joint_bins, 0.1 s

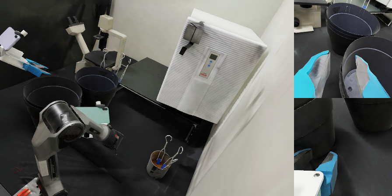R joints -18 87 -34 70 65 16, 289 -122 67, 38 76 -53, 84 -52 -16, 41. L joints -16 52 -52 -14 33 143, 338 116 232, 76 -47 -46, -42 -88 21, 34. Camera -262 -538 775, 81 21 -55, 42 -86 28

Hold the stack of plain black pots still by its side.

131 127 129 130 126 129 84 129 128 131 126 126 130 69
